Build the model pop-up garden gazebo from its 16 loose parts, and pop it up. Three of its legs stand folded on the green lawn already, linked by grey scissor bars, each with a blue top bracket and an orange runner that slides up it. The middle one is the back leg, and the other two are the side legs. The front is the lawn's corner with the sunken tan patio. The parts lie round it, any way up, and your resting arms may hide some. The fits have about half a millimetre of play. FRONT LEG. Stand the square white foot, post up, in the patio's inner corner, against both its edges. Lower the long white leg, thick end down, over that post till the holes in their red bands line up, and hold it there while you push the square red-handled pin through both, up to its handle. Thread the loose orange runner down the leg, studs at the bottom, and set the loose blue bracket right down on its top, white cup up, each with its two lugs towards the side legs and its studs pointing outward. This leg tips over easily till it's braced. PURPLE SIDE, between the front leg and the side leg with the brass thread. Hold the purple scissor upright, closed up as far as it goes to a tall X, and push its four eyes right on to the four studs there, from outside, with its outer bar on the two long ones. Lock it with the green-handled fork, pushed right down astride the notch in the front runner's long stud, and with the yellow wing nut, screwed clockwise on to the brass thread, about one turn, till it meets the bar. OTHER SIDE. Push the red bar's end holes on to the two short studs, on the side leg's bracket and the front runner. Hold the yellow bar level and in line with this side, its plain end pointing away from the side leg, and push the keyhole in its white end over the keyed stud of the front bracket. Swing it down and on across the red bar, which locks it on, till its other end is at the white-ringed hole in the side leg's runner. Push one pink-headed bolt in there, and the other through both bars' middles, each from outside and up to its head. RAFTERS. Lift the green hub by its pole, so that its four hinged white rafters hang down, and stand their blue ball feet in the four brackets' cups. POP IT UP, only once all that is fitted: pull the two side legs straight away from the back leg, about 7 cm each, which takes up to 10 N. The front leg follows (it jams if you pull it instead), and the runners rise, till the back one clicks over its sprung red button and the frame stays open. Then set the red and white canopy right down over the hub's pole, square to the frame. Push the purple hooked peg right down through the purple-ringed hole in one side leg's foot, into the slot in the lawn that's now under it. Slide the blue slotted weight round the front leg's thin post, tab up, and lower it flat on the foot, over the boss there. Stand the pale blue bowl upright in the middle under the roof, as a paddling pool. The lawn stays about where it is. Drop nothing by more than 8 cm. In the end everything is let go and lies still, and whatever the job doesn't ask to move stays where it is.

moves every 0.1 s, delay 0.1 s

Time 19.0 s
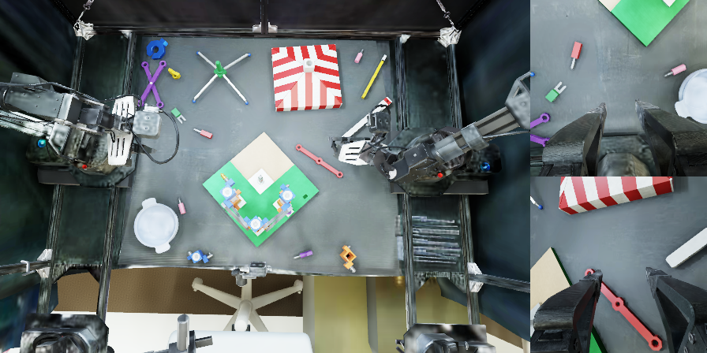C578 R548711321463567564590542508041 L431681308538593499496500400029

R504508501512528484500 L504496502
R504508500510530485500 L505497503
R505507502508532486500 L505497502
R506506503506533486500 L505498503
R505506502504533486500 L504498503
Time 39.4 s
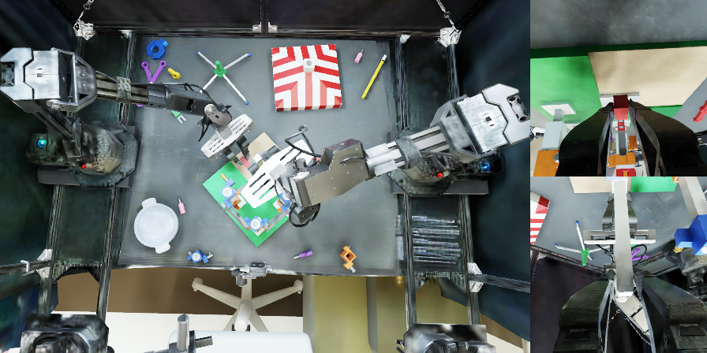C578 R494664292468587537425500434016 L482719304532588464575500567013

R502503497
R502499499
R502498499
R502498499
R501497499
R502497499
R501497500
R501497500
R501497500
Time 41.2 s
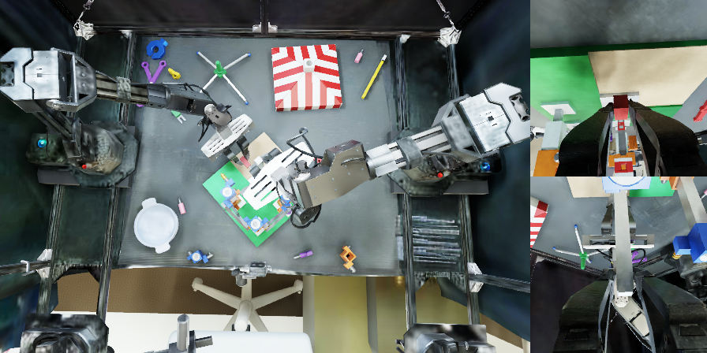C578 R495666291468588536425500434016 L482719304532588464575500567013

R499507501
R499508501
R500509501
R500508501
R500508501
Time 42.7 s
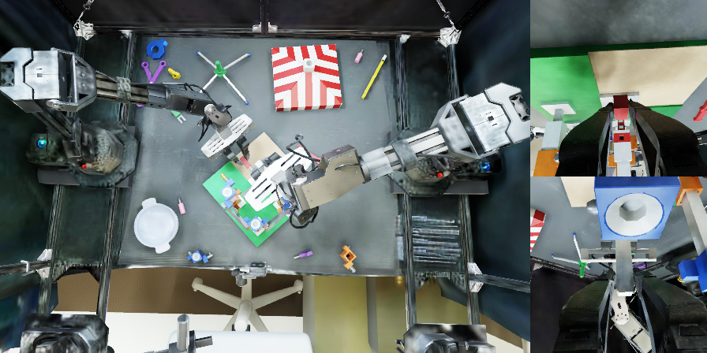C578 R495674291467587536425499433016 L482719304532588464575500567013

R499509501
R499509500
R499510499
R499510500
R499508500
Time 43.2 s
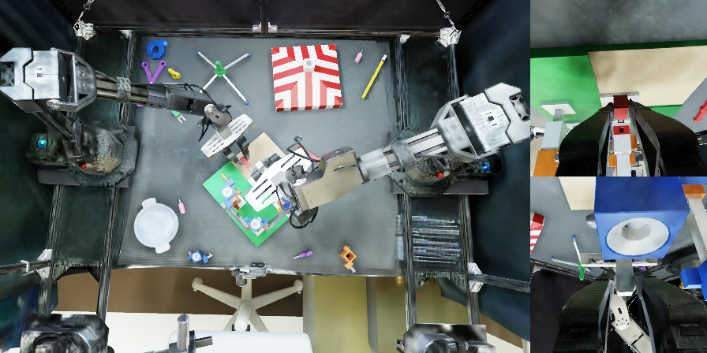C578 R495677291467587536425499433016 L482719304532588464575500567013

R499506500
R499504500
R499504499
R499504501
R499504500
R499504500
R499504500
R499503500
hold
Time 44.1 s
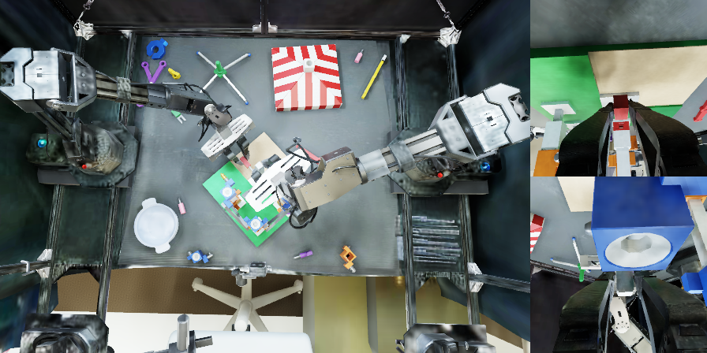C578 R495678291467587536425499433016 L482719304532588464575500566013

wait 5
L502500498
L504499496501499500490
L504499495
L503500496
L503499499
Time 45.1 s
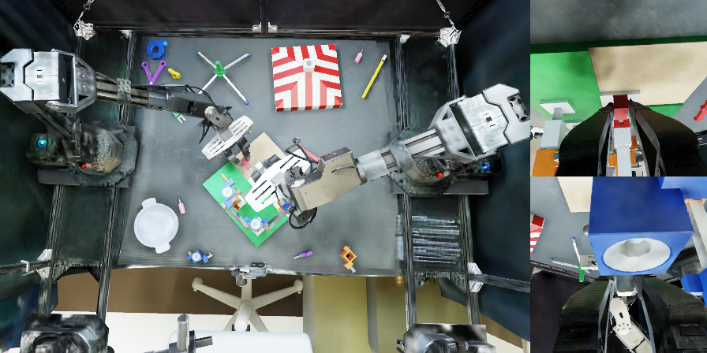C578 R495678291468587536425500434016 L482719303532588465574500567013

hold
hold
hold
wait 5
L501501498
L503501496
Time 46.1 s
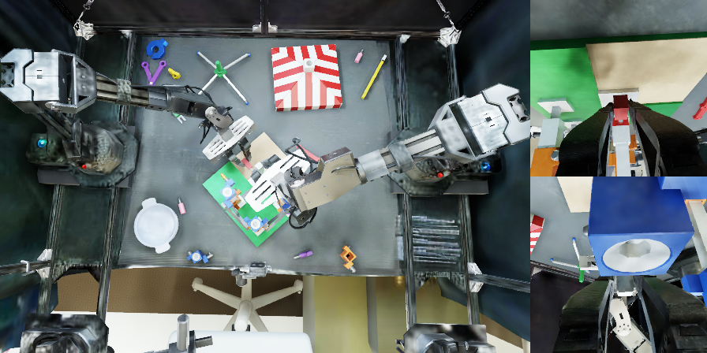C578 R495678291468587536425500434016 L483719303532588465574499567013

L503501494
L503501495
L504500494
L505501494
L504501495
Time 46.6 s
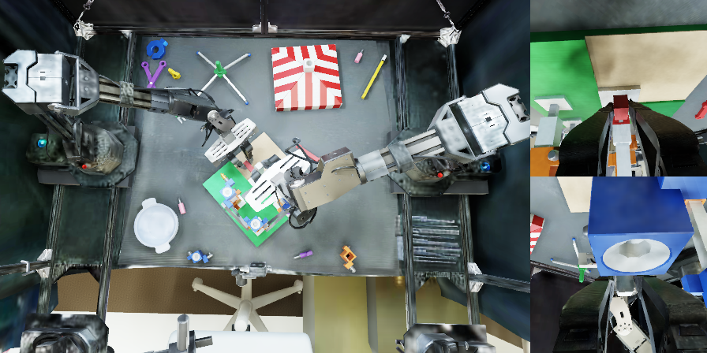C578 R495678291468587536425500434016 L485719301532588465574500567013

L503501495
L504501495
L503501494
L504501494
L504501495
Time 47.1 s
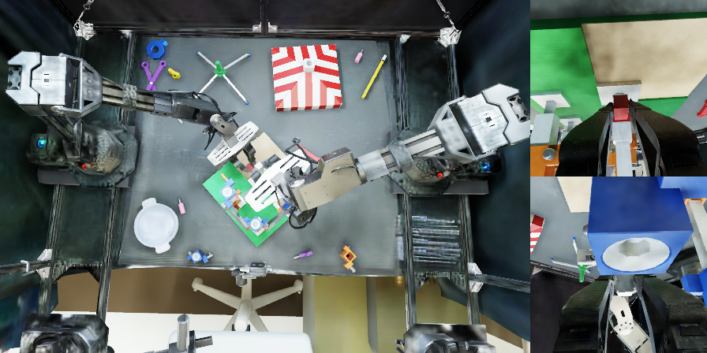C578 R495678291468587536425500434016 L486719299532588465574500567013

L504500496
L503501496
L503502495
L503501496
L502501498
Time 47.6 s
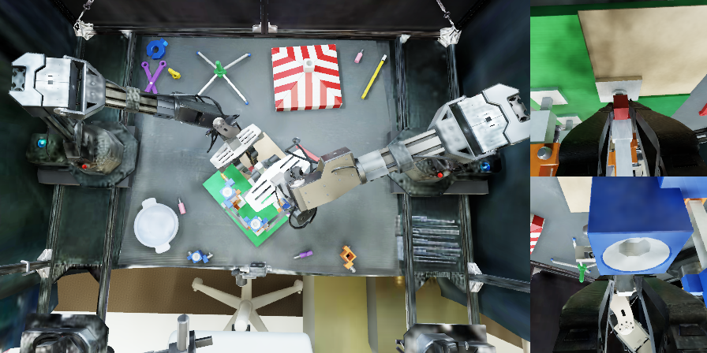C578 R495678291468588536425500434016 L488719297532588465574499567013

L500500498
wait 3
L500501498
hold
L500501498
R500500501500499499520 L500501498499500500514
R500500501500499500520 L500501498499501500513
R500500499500499500516 L501500499499501500510
L499500501
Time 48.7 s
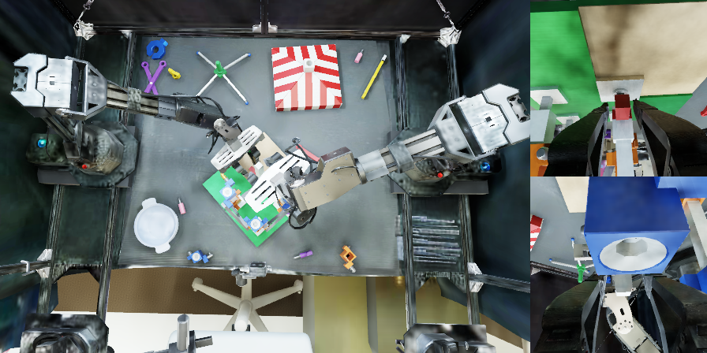C578 R494678290467588535426499433034 L489719296532588464574500567024

R502500501 L499500502
R502500502
hold
R504493498 L497493504
R506487495 L495487506
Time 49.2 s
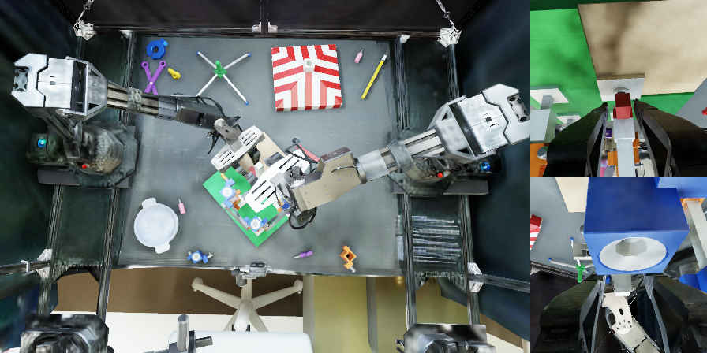C578 R494678291467588536426499433035 L488719296532588464575500566025

R513474488501498503500 L487475511503505498500
R518464481502496506500 L481465515506510496500
R529459473504489513526 L473468513509519495500
R538461472506485518526 L470475510512525495500
R542474471506479521515 L469483506513527495500
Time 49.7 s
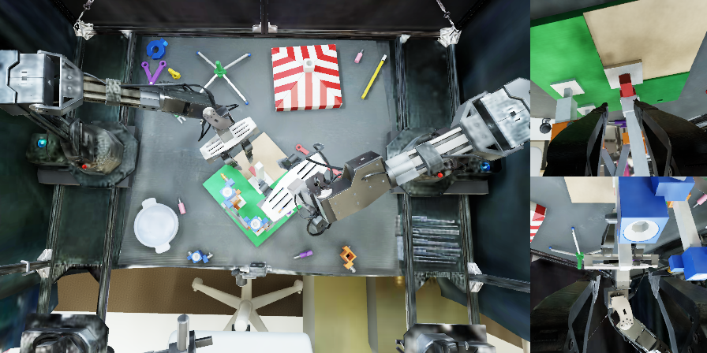C578 R502667285458583537431496428052 L482708300530589465585492552025

R543488471507475521500 L469486505513528495500
R542509473508472518500 L470486504513528495500
R541523473509470516500 L470485504513529495500
R540536472509468513500 L470486503514529495500
R540544472509467510500 L470487503514529495500
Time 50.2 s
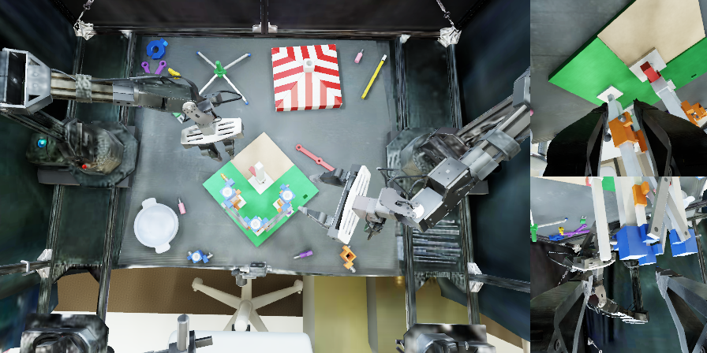C578 R521666273425563520466489407060 L470701303525593472597477508025

R541548471509466507500 L470486502513529495500
R542549471508466505500 L471486503513529494500
R544552469507465502500 L471487503514529494500
R545555470507464499500 L471488503514529495500
R547555470507465495500 L471488503514529495500
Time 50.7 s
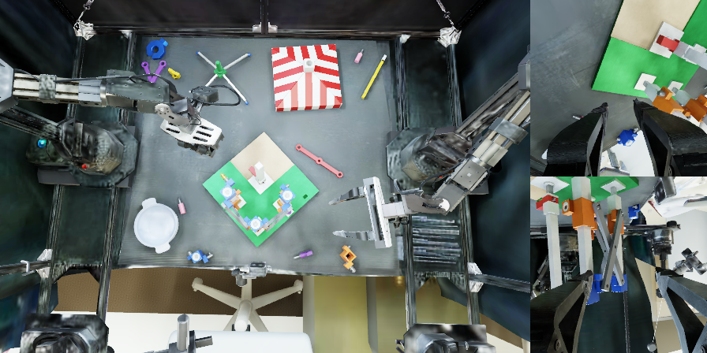C578 R539685261418555484517497401060 L458694305524595481587470460025

R549558471508466493500 L471489503514529495500
R548555473508470490500 L471489504514529495500
R546553478509473488500 L472489504514529495500
R537544486509479489500 L472489504514529496500
R531537492509484491500 L472490504514529496500
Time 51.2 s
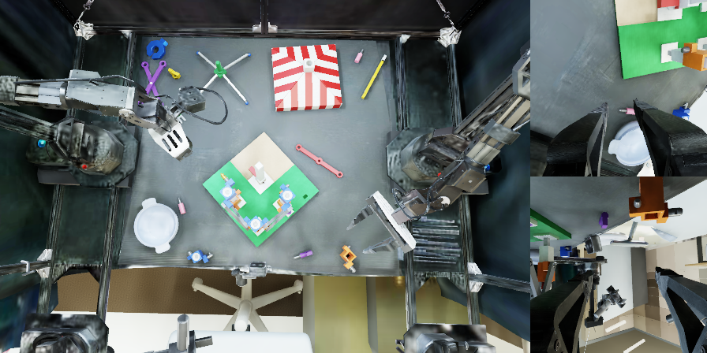C578 R558705249439565455558498419060 L447687306527596490556476421025

R519524497506491494500 L472490503514529496500
R511517500504496496500 L473490504514529495500
R505512502503498498500 L476491504513527496500
R504511504503499498500 L477492503512525497500
R504510504503499498500 L482496503509519498500
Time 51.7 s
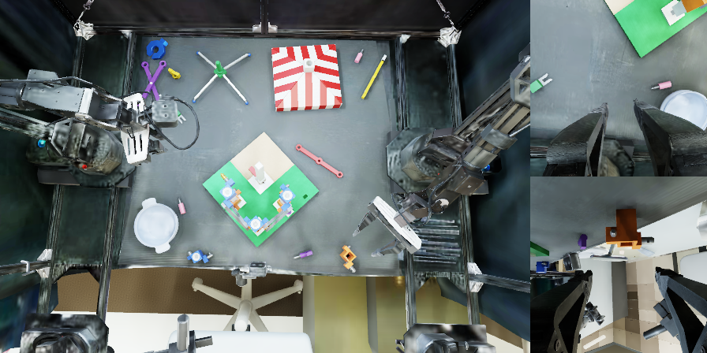C578 R563710246447569451566498425060 L436680308533594496514491401025

R503510504503500498500 L487498503507514498500
R501507503 L493502503505508500500
R501504502 L496504502503503502500
R501503502 L499505501
R501502501 L500505500
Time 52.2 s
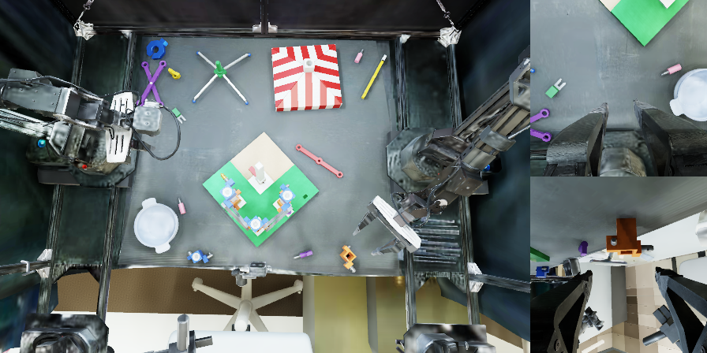C578 R564712247448571453567499426060 L431678309536593498498498400025

L501505500
L501505500
L501504501
L500504500
hold
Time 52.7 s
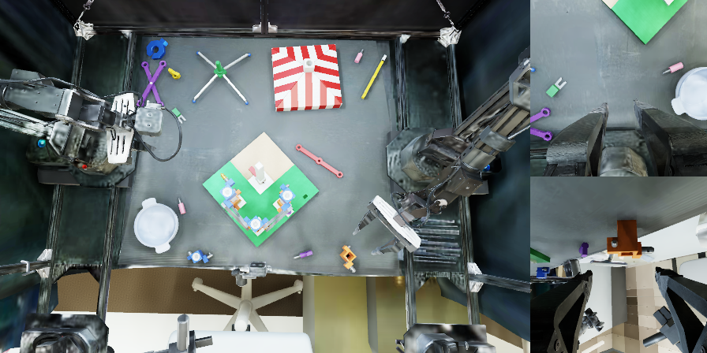C578 R564713247448572453567499425060 L431679309535594499498499400025

hold
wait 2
R497504497
R494509494
R489515489
R483517485
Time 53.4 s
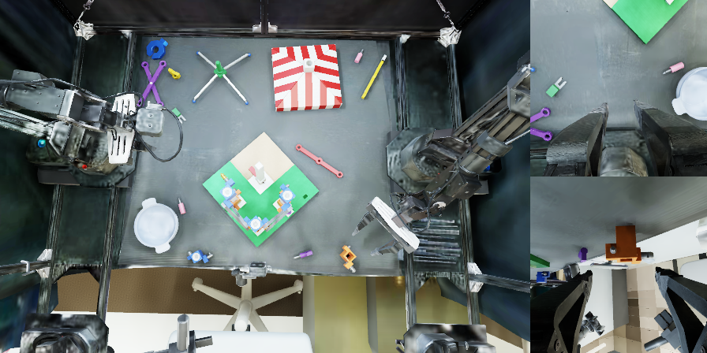C578 R564716247449572453566498425060 L431679309535594499498499400025

R482514485501498503500
R483511486501498503500
R486508488
R487507489
R490503493
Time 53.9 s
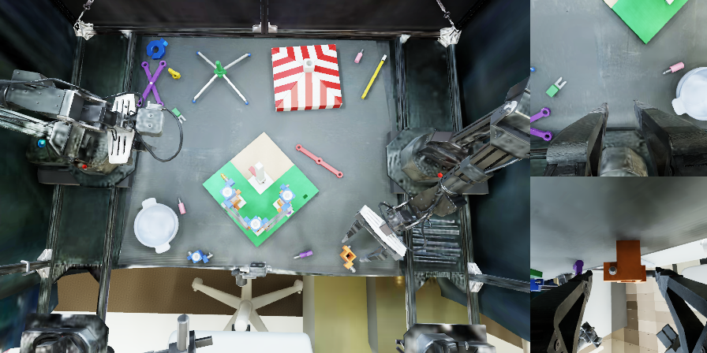C578 R559723242449573454567500426060 L431679309535594499498499400025

R492499496
R495497498
R496496498
R495495498
R495495498
R496496499
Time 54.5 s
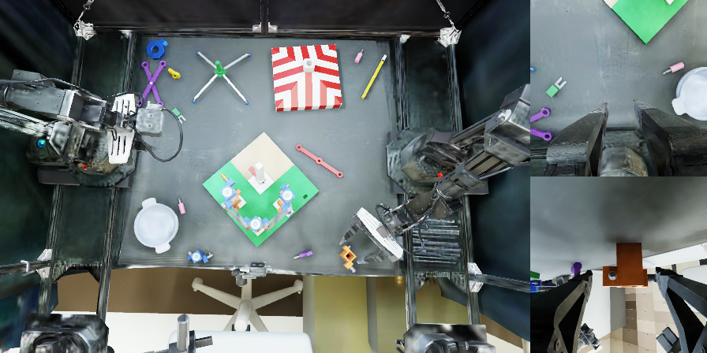C578 R557724241449573454567500426060 L431679309535594499498499400025

R498497499
R499497499
hold
hold
hold
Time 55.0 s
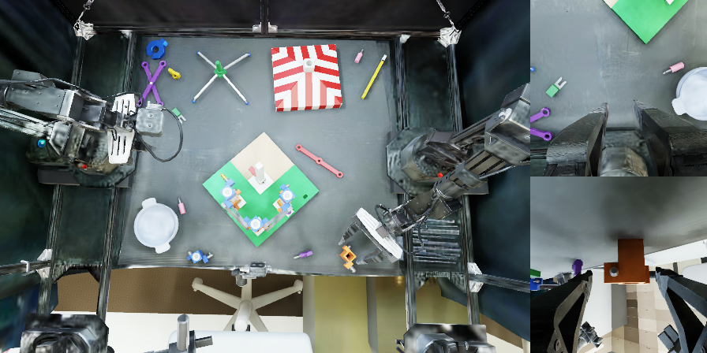C578 R557723241448572453567500426060 L431679309535594499498499400025

R500500499500499500460
R500500500500500500460
R500500499500500500460
R500501500500500500461
R501500500500500500461
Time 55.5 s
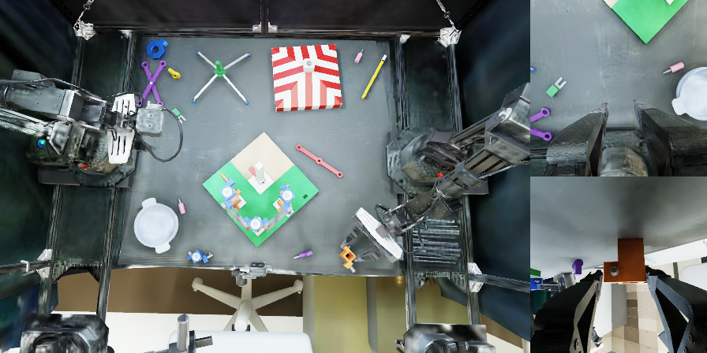C578 R556723241448572453567500426040 L431679309535594499498499400025

R501500500500500500461
hold
hold
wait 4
R499494500
R498487502501500501490
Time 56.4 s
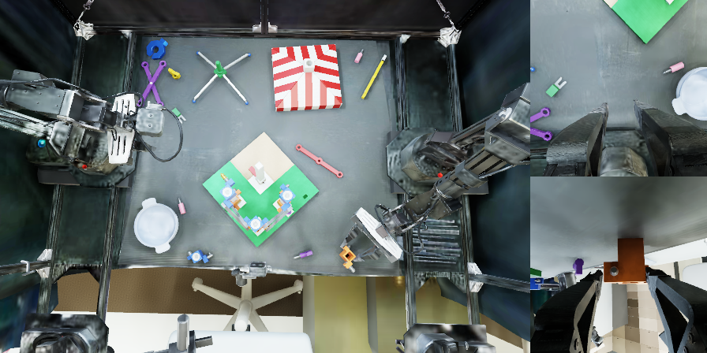C578 R556723241448572454567500425040 L431679309535594499498499400025

R495477510499502497490
R491470517497505493490
R482477536496509487490
R477484548494512483490
R475493559495514480490
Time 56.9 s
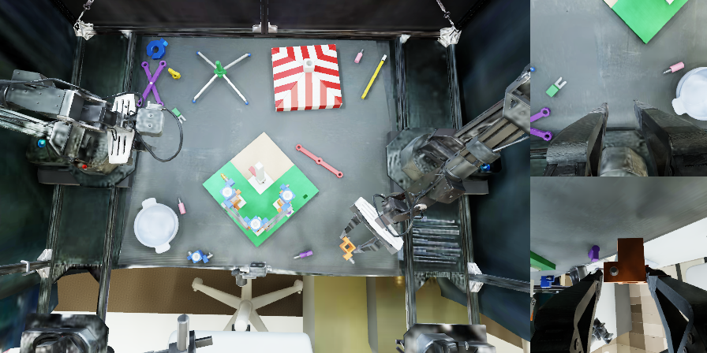C578 R553715249453576455563493423040 L431679309535594499498499400025

R476497562498513479490
R478499564500512477490
R479499565502510475490
R480500565503508472490
R482501566504506470490
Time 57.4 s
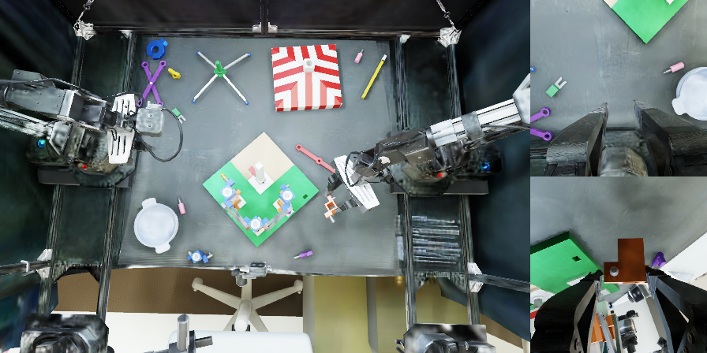C578 R543713277473588461542475413040 L431679309535594499498499400025

R490502565504504468490
R498503563504502467490
R509503558504501467490
R516503553505500467490
R523502547504500467490
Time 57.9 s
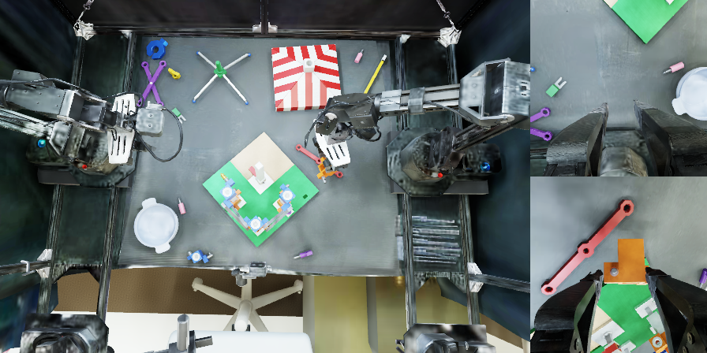C578 R542714304516593468523465409040 L431679309535594499498499400025

R525501544504500467490
R527501542504500467490
R526501540504500467490
R522506534503501470490
R518512529503501474490
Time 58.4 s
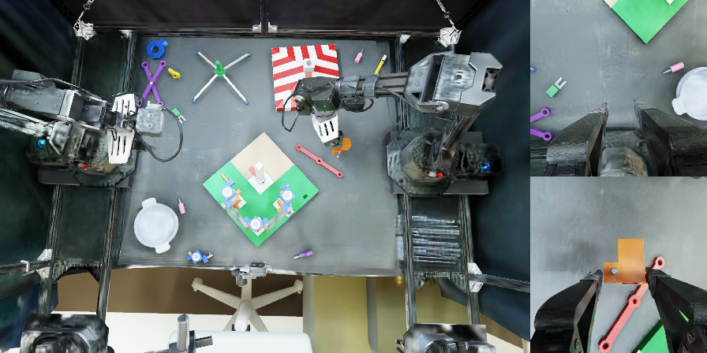C578 R552715321559576473506462408040 L431679309535594499498499400025

R511513519502501484490
R506511511502501491490
R503505505501501496490
R502501503
R501498502
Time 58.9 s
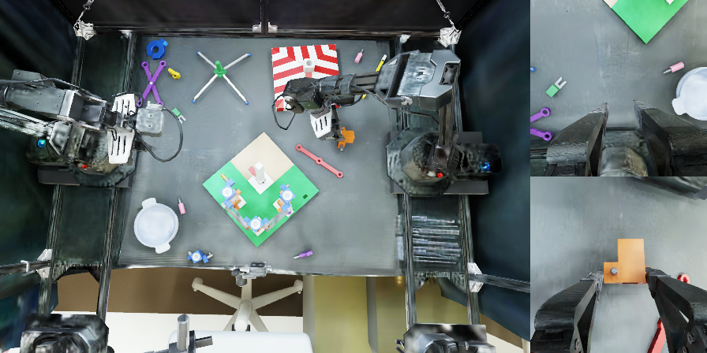C578 R555720327572565474500462407040 L431679309535594499498499400025

R501497503
R501497503
R501497503
R501498502
R501498501
hold
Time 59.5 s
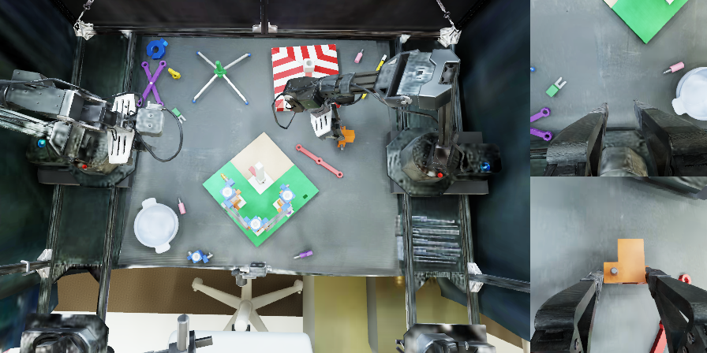C578 R556720327572564473499463407040 L431679309535594499498499400025

hold
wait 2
R499502500501500500490
R500506501502499499490
R500506500
R501508500
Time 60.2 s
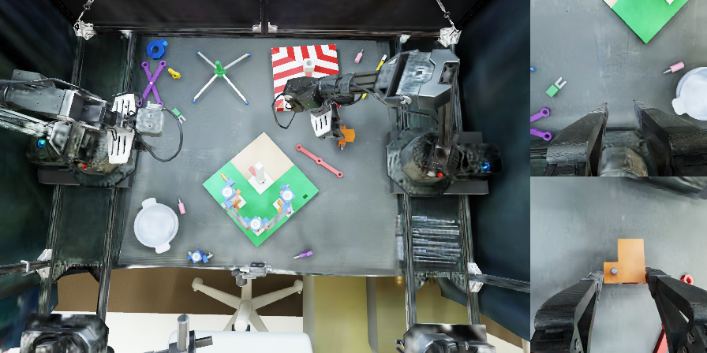C578 R556721328572564474498464407040 L431679309535594499498499400025

R500509499
R500507499500499499490
R501506499
R501506498
R501507498
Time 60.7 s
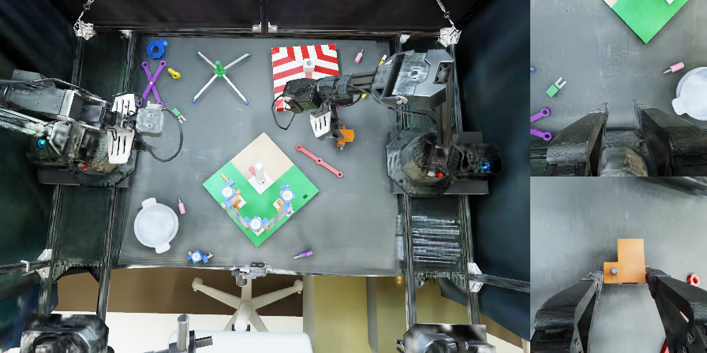C578 R556723328573564475498465406040 L431679309535594499498499400025

R500507498
R501505498
R501504498
R500503498
R500503498
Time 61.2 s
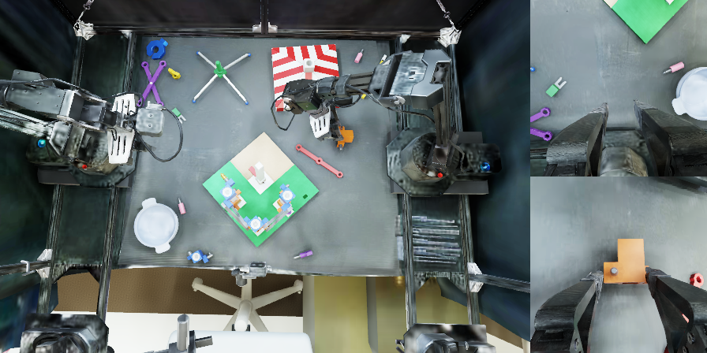C578 R556724328573564475498465406040 L431679309535594499498499400025

R501502498
R501502498
R501502498
R501502498
R501502498
R501502498500499500516
R501502498500499500516
R501501499500499500514
R502500499
R502500499
hold
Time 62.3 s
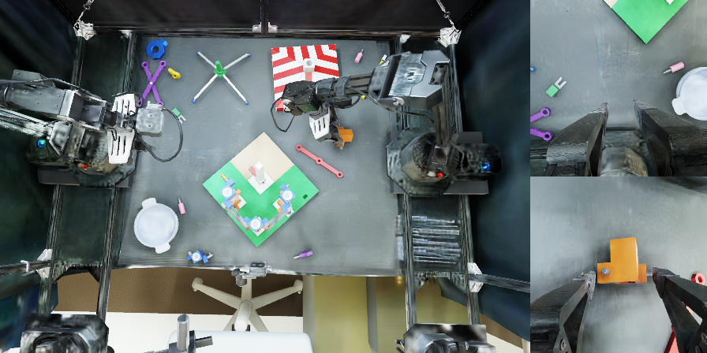C578 R556725328573564476499465406054 L431679309535594499498499400025

hold
R495494501
R489489504
R483480509498504507500
R480474513497508513500
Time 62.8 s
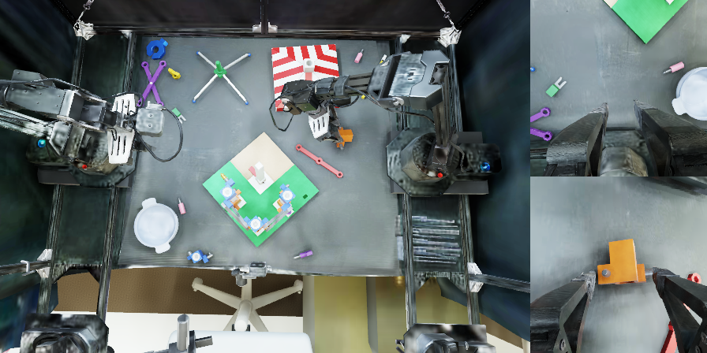C578 R555723328574563475499464407054 L431679309535594499498499400025

R486476515495513524500
R496480516493515530500
R504485514492517533500
R506488512492518533500
R506490511493517530500
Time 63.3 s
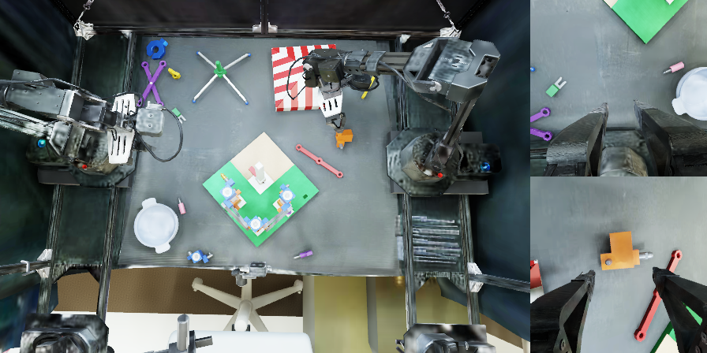C578 R553716332542580456497453412054 L431679309535594499498499400025

R505491510494515528500
R503492509497513522500
R502493508499511518500
R500496505500506511500
R498497504500503505500
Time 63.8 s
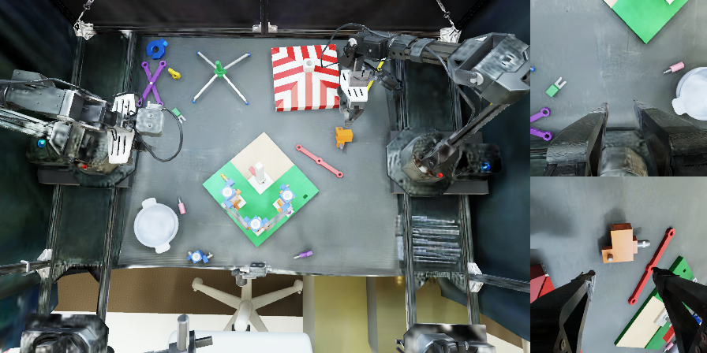C578 R556714335505584446499446416054 L431679309535594499498499400025

R498497503
R498498503
R498498504
R498498504
R498498503
R499498503
R499499502
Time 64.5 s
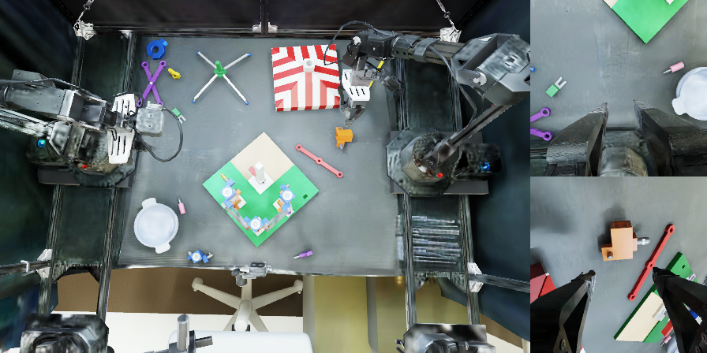C578 R556714335502584445499445416054 L431679309535594499498499400025

R499499502
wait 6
R499507497500498500500
R498513493500496500500
R499523487500494500500
R501531480499493499500
